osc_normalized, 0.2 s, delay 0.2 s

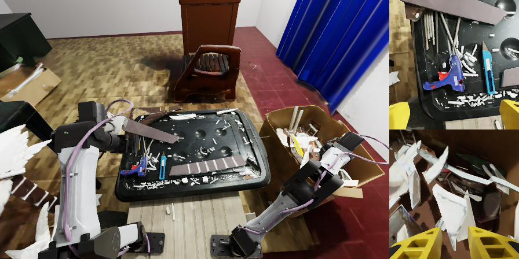R 369 -688 51, 40 -54 -74, -79 -61 2, 24. L 276 243 253, 49 0 -87, 2 -100 1, 79. Camera -58 -45 754, 64 3 -77, 3 -100 -2

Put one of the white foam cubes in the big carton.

[-0.001, 0.000, 0.001, 0.004, 0.003, 0.003, 0.18, 0.000, 0.000, 0.000, 0.000, 0.000, 0.000, -0.69]
